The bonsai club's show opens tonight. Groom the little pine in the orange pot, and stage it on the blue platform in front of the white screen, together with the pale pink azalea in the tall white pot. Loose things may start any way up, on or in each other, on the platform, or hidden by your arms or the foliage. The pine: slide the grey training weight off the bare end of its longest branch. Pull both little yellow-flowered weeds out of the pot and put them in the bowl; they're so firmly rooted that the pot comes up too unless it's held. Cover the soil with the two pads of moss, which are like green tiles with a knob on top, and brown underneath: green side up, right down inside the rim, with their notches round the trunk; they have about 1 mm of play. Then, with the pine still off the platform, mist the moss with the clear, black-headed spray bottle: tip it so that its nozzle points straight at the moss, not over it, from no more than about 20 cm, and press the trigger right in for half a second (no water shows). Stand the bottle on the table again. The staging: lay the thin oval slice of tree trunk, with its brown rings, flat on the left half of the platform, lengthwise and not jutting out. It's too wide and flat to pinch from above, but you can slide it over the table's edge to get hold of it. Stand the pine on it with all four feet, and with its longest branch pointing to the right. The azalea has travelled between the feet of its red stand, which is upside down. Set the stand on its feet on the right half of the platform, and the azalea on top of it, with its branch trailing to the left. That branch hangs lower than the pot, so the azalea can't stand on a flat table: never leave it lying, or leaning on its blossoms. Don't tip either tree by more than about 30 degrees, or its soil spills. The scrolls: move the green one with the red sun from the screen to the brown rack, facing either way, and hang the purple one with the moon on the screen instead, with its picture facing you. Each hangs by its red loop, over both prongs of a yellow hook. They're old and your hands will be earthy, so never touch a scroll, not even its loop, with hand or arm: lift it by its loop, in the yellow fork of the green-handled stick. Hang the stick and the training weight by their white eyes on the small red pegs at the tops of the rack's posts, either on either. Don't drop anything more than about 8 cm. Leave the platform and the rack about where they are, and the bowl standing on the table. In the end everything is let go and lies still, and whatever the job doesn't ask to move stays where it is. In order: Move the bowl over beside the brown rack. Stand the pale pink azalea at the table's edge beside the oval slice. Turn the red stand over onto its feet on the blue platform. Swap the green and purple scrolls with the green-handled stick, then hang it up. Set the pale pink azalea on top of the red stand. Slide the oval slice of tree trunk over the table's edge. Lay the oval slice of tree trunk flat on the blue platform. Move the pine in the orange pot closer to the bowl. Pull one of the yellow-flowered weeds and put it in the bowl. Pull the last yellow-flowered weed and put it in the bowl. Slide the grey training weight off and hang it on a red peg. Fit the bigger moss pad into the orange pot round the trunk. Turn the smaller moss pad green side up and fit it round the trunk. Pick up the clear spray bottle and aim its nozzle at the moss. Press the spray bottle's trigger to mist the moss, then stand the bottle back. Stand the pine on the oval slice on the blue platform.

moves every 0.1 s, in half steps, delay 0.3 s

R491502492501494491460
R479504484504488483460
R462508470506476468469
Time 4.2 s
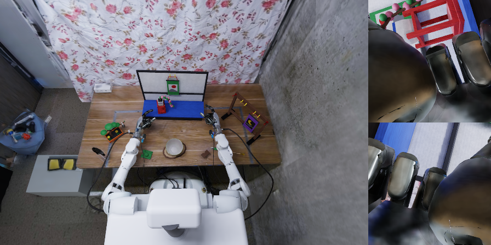C561 R537805442416475549462461416095e581784298 L449807431589477540474547584095e407785292

R448512459508468455484
R443508456509462449495
R436510451510460447500
R436510451510460447500
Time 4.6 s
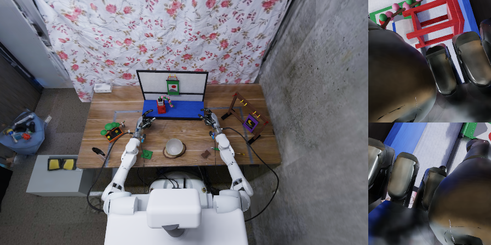C561 R531807437408489538467469411039e585782299 L449807431589477540474547584095e407785292

R435510450509460446500
R436508451510460444500
R435504450512458446500
R435506450510458447500
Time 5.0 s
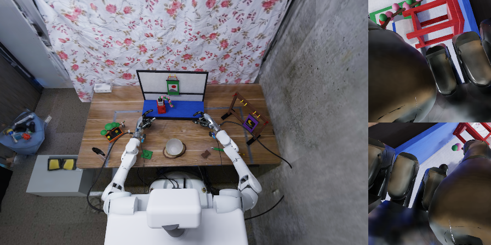C561 R519811427404525511485485402036e594775302 L449807431589477540474547584095e407785292

R433506452510460447500
R432506451512460446500
R430504450512458448500
R429504451512458448500
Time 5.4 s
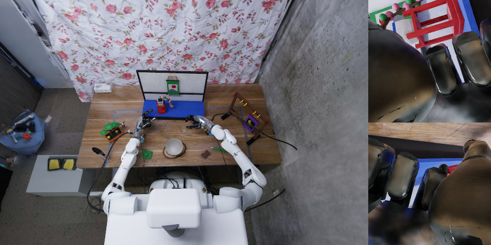C561 R508814418418556490507492401036e598768307 L449807431589477540474547584095e407785292

R427506450510458447500
R426504449510458447500
R427504450510458447500
R431506453511460450500
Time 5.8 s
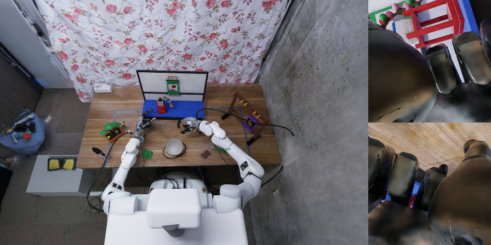C561 R495817406457587475535490407036e593762320 L449807431589477540474547584095e407785292

R434506455512462453500
R452506467507472464500
R465504477505480474500
R487504494504492486500
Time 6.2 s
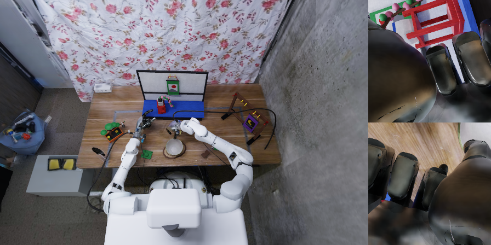C561 R482819396500597475555479419036e580758333 L449807431589477540474547584095e407785292

R494500498
hold
hold
hold
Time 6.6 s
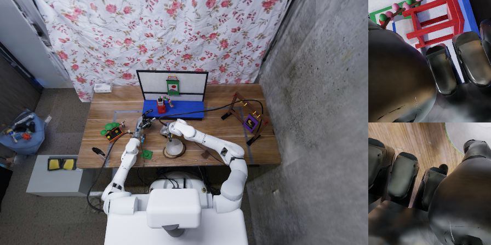C561 R476820392517596479560473425036e571755340 L449807431589477540474547584095e407785292

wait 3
R502514497
R503526495
R507536490
R509538489
R508536491
R508536491
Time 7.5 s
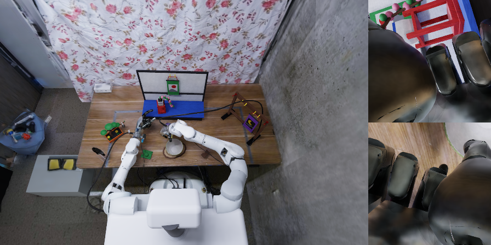C561 R476823392517596480560473425036e571756339 L449807431589477540474547584095e407785292

R504522493
R503512495
hold
hold
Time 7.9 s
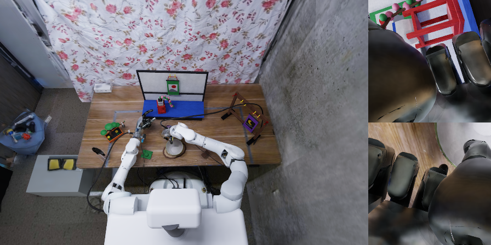C561 R477829391517596479560473425036e571758337 L449807431589477540474547584095e407785292

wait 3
R501500498500500500464
R500500500500500500464
hold
hold
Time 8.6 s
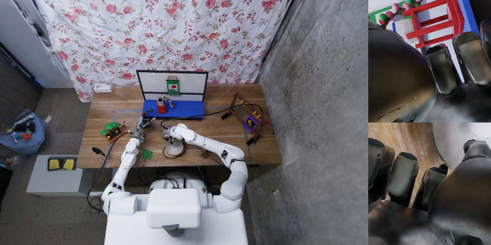C561 R477830390517596479560473425021e572758337 L449807431589477540474547584095e407785292

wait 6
R500476500
R500454500
R518448516501504503500
R539458528502510501500
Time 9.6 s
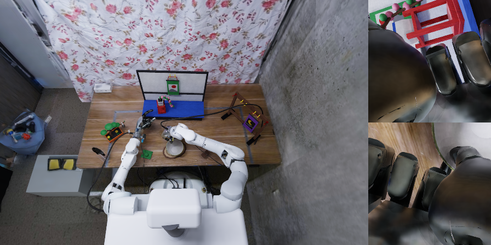C561 R478830390518596478560472425001e572758337 L449807431589477540474547584095e407785292

R580480545503518499500
R600492555502522501500
R616500561500526500500e561476483
R614502560500526500500e556476484
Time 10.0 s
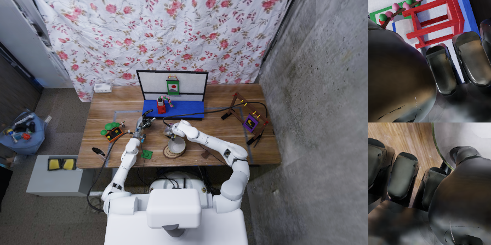C561 R483822393517596478557472423001e576755337 L449807431589477540474547584095e407785292

R616502561501526498500
R617500562500526500500
R617500562502526501500
R617502562501526498500
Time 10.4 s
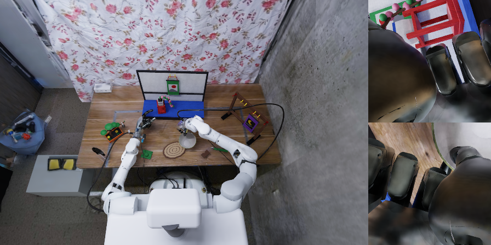C561 R505822404513596475543472414001e587751334 L449807431589477540474547584095e407785292

R617504559500526500500
R617502559500526500500
R618498560501526498500
R612498559503524499500
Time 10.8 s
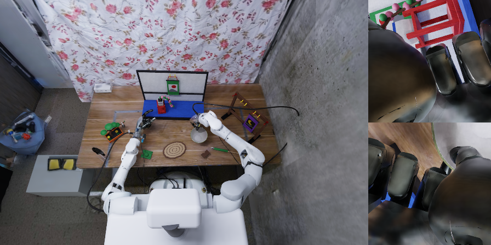C561 R528823415508596473527472408001e594748331 L449807431589477540474547584095e407785292

R587496547502520501500
R565496535500514500500
R530496520500506500500
R509494508
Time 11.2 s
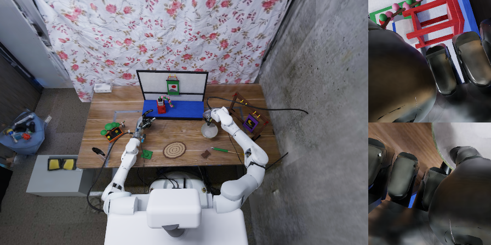C561 R547824425504596472514472405001e596746330 L449807431589477540474547584095e407785292

R498496503
R498496503
R499496504
R501496503
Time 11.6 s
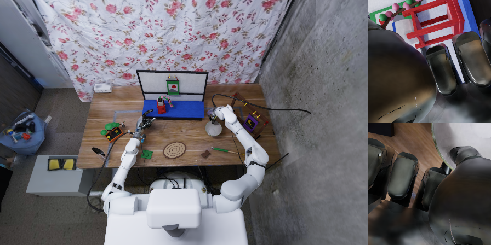C561 R555824429502596471507471404001e596745330 L449807431589477540474547584095e407785292

R501496503
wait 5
R498516499502500497500
R498532499502500494500
R495546492498500492500
R494548491498500492500
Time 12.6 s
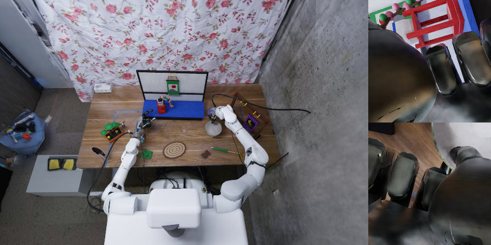C561 R555823429502596472508472404001e596745330 L449807431589477540474547584095e407785292

R497536493
R499528494
R502518497
R501510496
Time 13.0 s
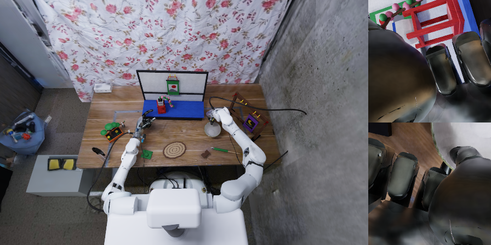C561 R554830430507596473506473404001e594747331 L449807431589477540474547584095e407785292

R501508496
R501508496
R501506496
R501506496
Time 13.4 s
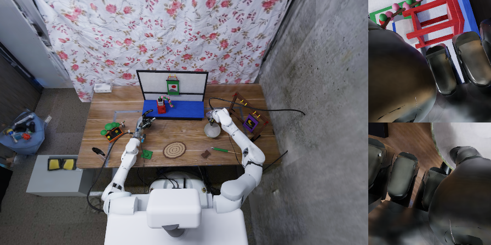C561 R554832430507596473506473404001e593748331 L449807431589477540474547584095e407785292

R501506496
R501506496
R501506496
R499504497
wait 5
R501502498499500502534
R501502498499500502534
R500498500500500500519
R499494504
R499494504
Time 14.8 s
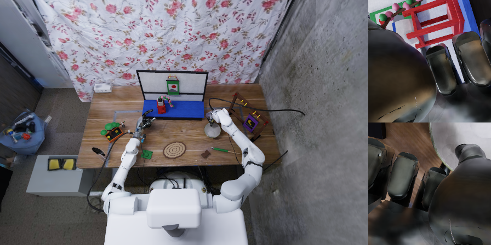C561 R554833429507596472506472404022e593748331 L449807431589477540474547584095e407785292

R499494504
R501496503
R501496503
hold
R499476509
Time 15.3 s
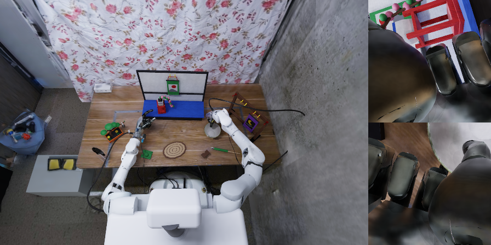C561 R554833429507596472506472404031e593748331 L449807431589477540474547584095e407785292

R497456512
R495442518
R494442517
R495466511
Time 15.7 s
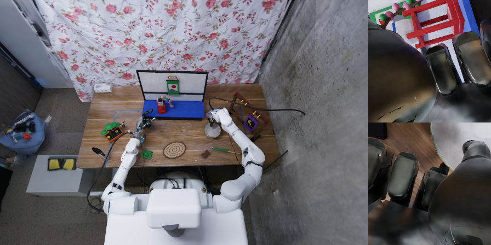C561 R555830430507596472506472404031e593747331 L449807431589477540474547584095e407785292

R495488504
R497502498
R498504496
R498504496
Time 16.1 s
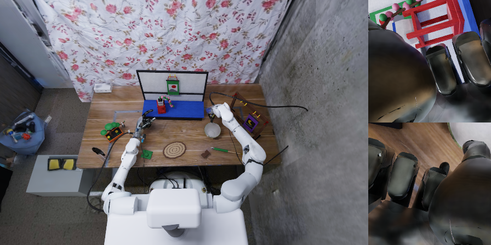C561 R554821433507596473505473404031e593744333 L449807431589477540474547584095e407785292

R499504497
R499504497
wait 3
R502494494501504510500 L501492503499502509467
R500486488502510518500 L499482504500506519467
R508470484507520533500 L495464511500512536490
R504460479510526547500 L492452519500514548500
R513456473508532553500 L488436526501516558500
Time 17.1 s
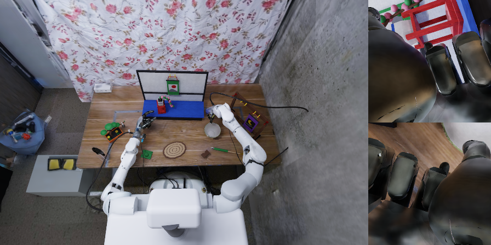C561 R553821431502596473506472404031e595744331 L449806431590481540473547584067e405784292

R512454470509532556500 L490432530500518562500
R512454470511532557500 L493428533502520563500
R513456465509534556500 L493426536503520562500
R512460463507534555500 L497424538503520562500
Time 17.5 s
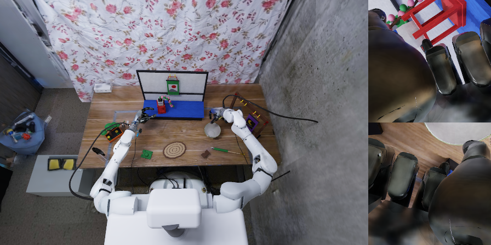C561 R553813427464591481496478403031e607745318 L448800434594514530467539586061e393775296

R510462463509532556500 L500424540502520563500
R510462463509530556500e524494415 L506420547503520562500
R509464461506530557500e516502420 L509418549502518559500
R507464459506532557500 L514428552503518554500
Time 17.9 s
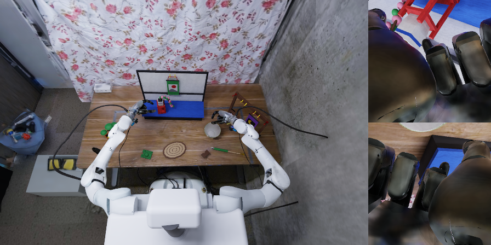C561 R553804422430571498482480404031e616744302 L448792439584551517466526590061e386762306

R506464461506532557500 L518438552504518553500
R502466461508530558500e494542425 L529466547502516552500
R502466461508530558500e482572417 L539484542501518550500
R502464463507530555500 L549504527498518551500
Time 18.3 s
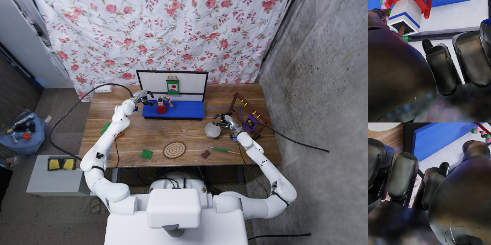C561 R555793415408530524468475409031e619744284 L448782447552585505471512595061e389746324

R502458468507530552500 L550510518501518550500
R499466476507522540500 L546506511501514539500
R496478481505514529500 L536504504500510526500
R498488492503506514500 L517500504500504514500
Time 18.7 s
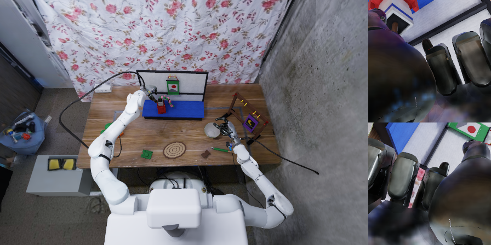C561 R555786409410495543461467414031e617753272 L452783454521598501477504597061e398737336

R498496496 L506498502
R500498500
hold
hold
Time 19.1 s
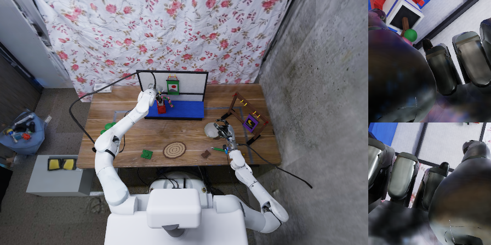C561 R555781405419475552459461418031e613761265 L459785455500600500484500599061e406733341

hold
L497514501
L496528502
L498540499
L501544496
L502540497
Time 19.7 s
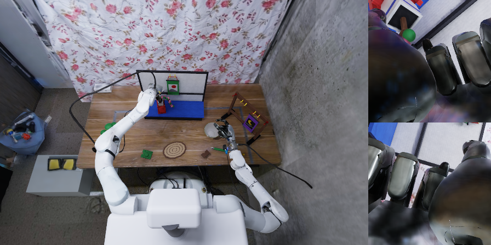C561 R555781405419475552459461417032e613761265 L458785455500600500484499599061e406733342

L502538497
L502524497
L502512497
L503504499
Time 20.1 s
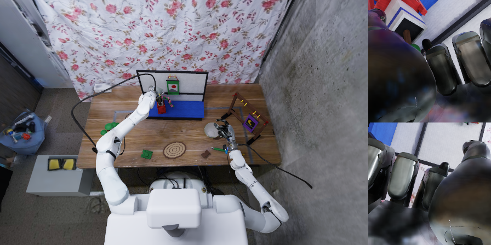C561 R555781405419475552459461417032e613761265 L458792455500600501484499599061e407736341

hold
hold
hold
hold
L500500500498500499461
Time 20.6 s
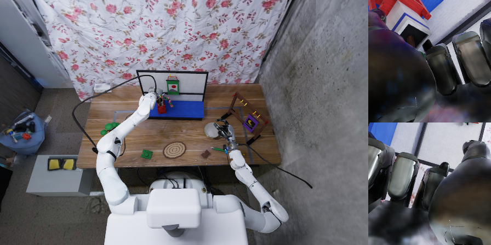C561 R555781405419475552459461417032e613761265 L458794455500600500484500599061e407737341

L500500500498500499461
L500498500500500500488
L500498500500500500489
L500498500500500500489
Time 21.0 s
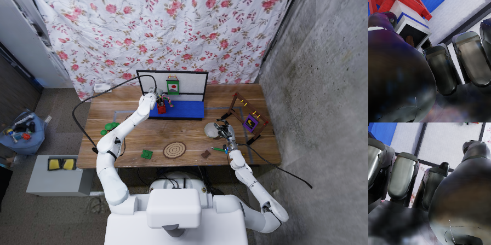C561 R555781405419475552459461417032e613761265 L458795455500600500484500599036e407737341

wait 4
L500484500
L502470501
L499456504
L499450504
L513458480501512498490
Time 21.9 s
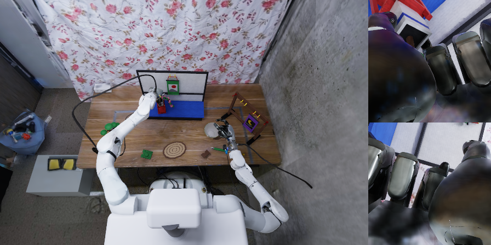C561 R555781405419475552459461417032e613761265 L458793454500600499484501599036e407736341

L529468455501524498490
L545486424501538498490
L552500405500548500490
L554512395500550500490
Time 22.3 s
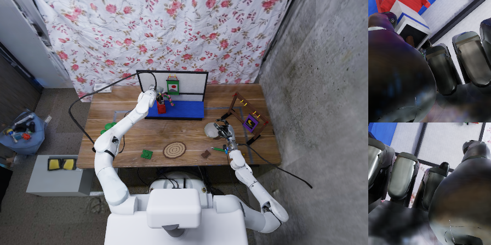C561 R555781405419475552459461417032e613761265 L461785452500600499490501600036e404734340

L551514395500550500490
L551520395500550500490
L550526397500548500490
L549532396498548499490
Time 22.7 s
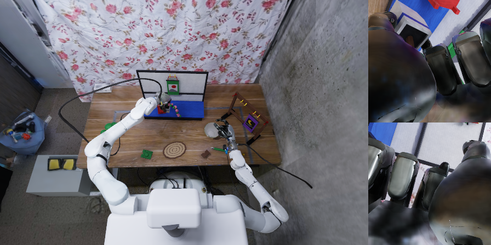C561 R555781405419475552459461417032e613761265 L473785432500600499524500597036e394734334

L550538394498550499490
L549544396498550499490
L549548396499550502490
L550552397499548502490
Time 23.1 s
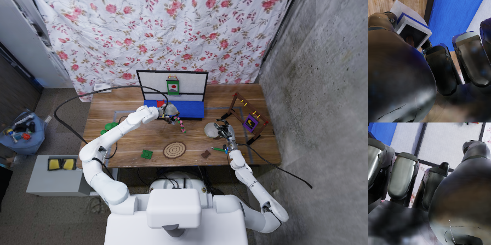C561 R555781405419475552459461417032e613761265 L484789411501600500557500582036e389736329

L556552396498550499490
L559558398497550498490
L559564405497548498490
L563574414498548499490
